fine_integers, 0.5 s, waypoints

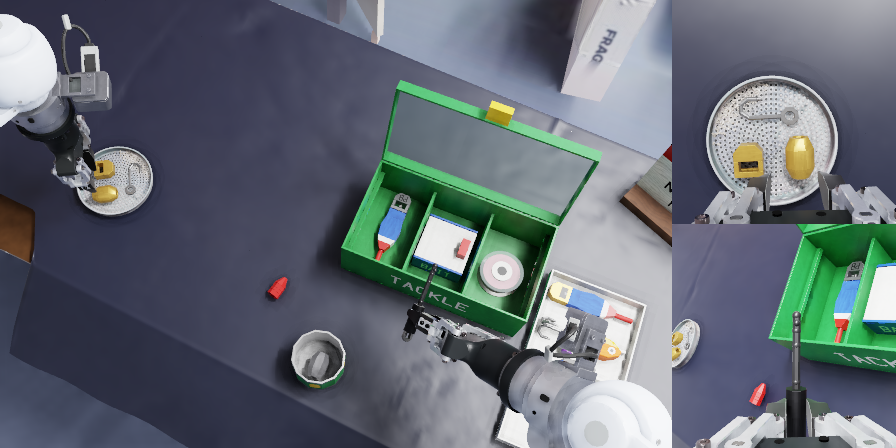R 429 -15 152, 31 71 -63, 30 -71 -64, 15. L 467 502 64, 0 0 -100, -87 -50 0, 36. Camera 170 -13 1026, 35 15 -92, 38 -92 0
42854,-1508,15226,-23050,-2068,-5265,1460,46745,50177,6439,-27160,15732,-33,3597

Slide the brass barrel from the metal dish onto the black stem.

42864,-1502,15246,-23057,-2065,-5258,0,46606,49468,2157,-27281,15501,-48,3690
